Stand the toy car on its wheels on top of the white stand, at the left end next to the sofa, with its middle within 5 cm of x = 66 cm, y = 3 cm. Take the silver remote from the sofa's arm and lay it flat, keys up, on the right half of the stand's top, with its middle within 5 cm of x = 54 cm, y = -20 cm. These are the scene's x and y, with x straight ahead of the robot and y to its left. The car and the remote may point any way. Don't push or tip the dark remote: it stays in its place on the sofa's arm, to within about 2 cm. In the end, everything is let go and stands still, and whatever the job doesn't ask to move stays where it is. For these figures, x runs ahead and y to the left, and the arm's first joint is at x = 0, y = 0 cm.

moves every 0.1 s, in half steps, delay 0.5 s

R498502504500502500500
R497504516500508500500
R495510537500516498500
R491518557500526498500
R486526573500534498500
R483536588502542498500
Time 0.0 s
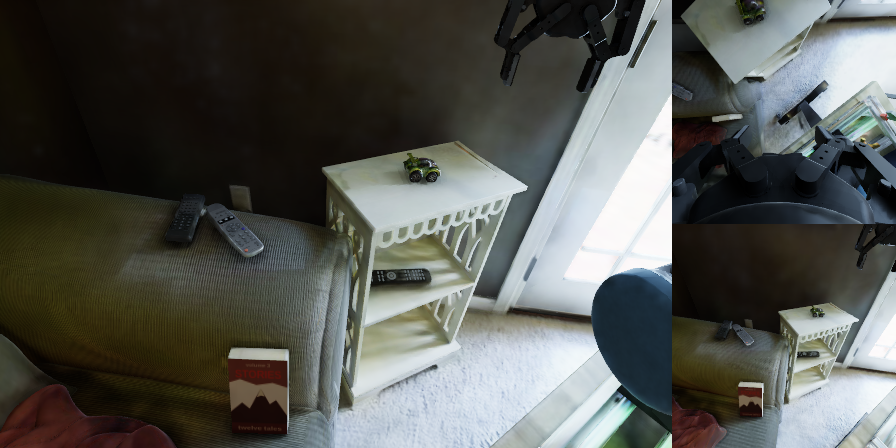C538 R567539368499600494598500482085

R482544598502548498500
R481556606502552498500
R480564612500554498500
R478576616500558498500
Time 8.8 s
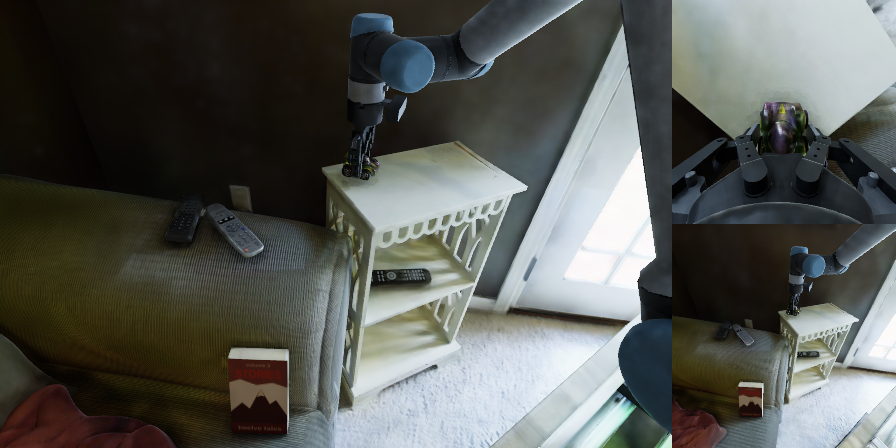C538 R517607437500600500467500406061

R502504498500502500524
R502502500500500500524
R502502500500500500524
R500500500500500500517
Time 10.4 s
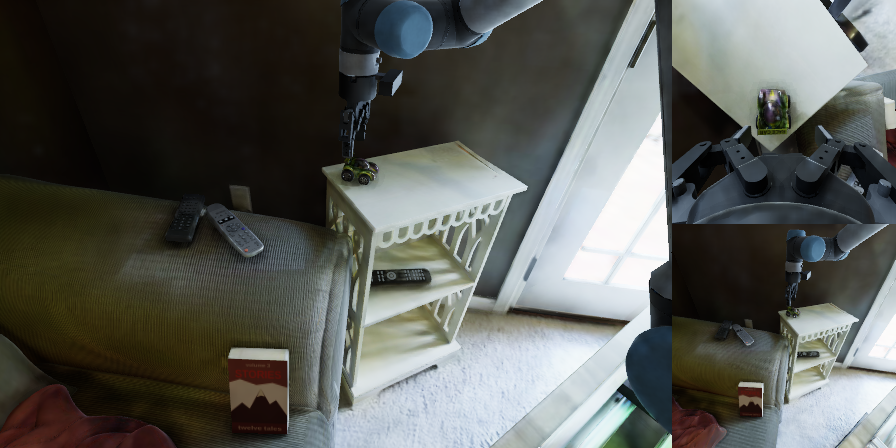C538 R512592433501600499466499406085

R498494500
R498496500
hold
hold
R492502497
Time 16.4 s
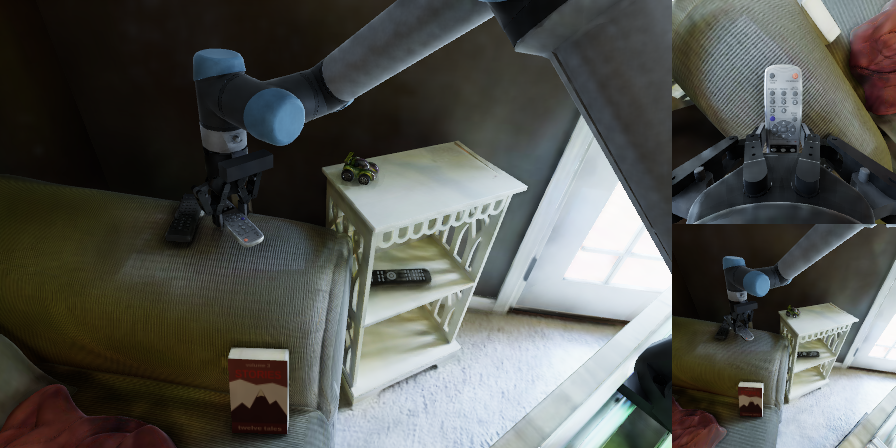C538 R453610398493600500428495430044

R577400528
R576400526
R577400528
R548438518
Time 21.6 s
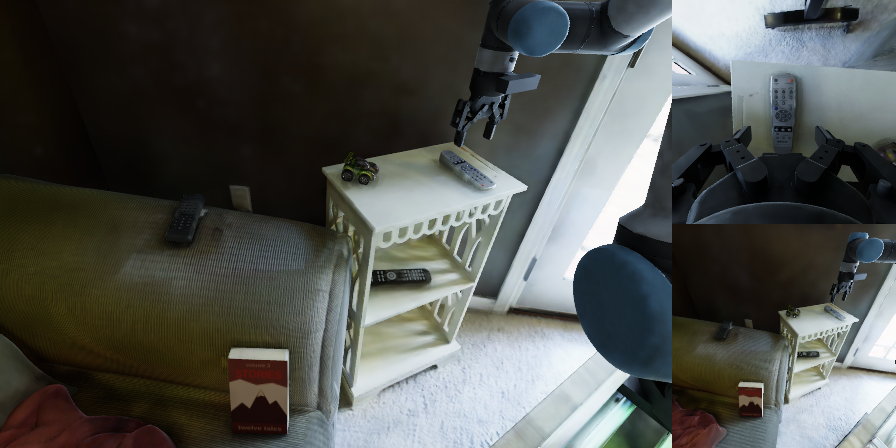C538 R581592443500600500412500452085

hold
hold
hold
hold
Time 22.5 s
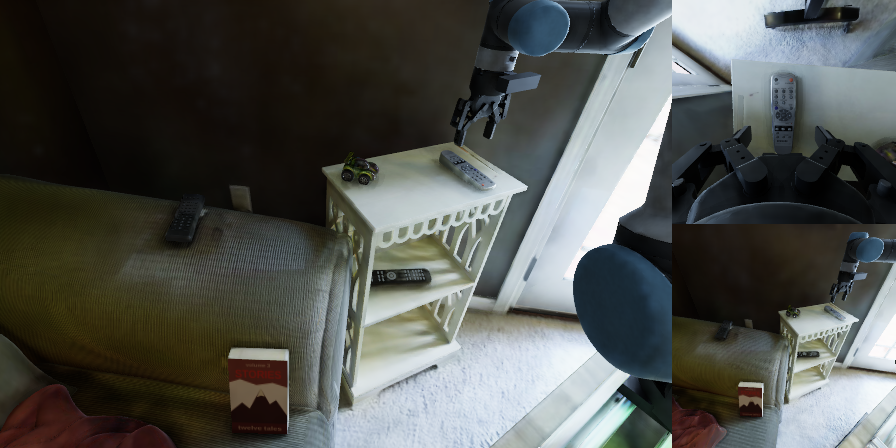C538 R581592443500600500412500452085

done
